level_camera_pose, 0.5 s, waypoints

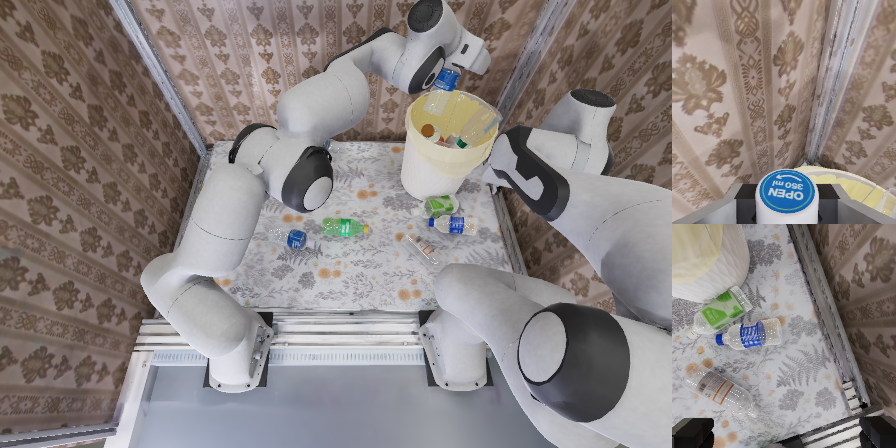R 435 643 443, 1 100 -2, 94 -2 -34, 78. L 316 517 808, 53 67 52, 73 -4 -68, 29. Camera 952, -2 87 49, 100 3 0
R609661361501600498594498466078 L579629452553567552573496432029

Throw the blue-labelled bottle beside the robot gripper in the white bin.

L587642456555562556571499430024
